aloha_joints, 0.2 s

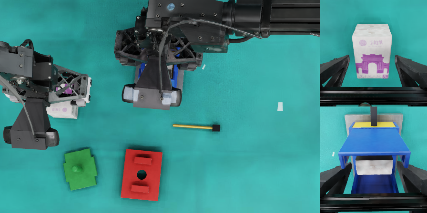R joints -9 28 -12 0 72 -93, 69 4 94, 1 1 -100, 9 100 1, 68. L joints 2 -4 45 0 49 96, 10 205 56, 0 0 -100, 7 100 0, 68. Camera -160 -6 800, 19 1 -98, 0 -100 -1
[0.031, -0.076, 0.783, -0.001, 0.859, 1.675, 0.97, -0.158, 0.486, -0.202, 0.000, 1.252, -1.622, 0.97]

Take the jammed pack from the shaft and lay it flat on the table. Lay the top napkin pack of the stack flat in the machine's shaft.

[0.031, -0.076, 0.784, -0.001, 0.859, 1.672, 0.98, -0.158, 0.494, -0.203, 0.000, 1.251, -1.622, 0.98]
